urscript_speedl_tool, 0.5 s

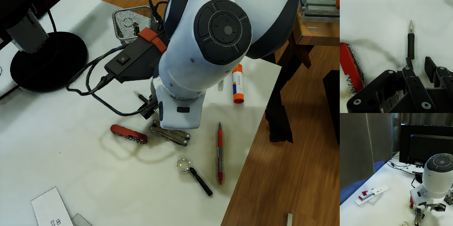R -34 521 299, -28 92 27, 67 -2 74, 26. Camera 544, 0 89 46, 100 0 0

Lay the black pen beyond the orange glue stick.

speedl(in_tool([0.000, -0.001, 0.000, 0.00, -0.01, 0.00]), a=5)
rq_move(180)
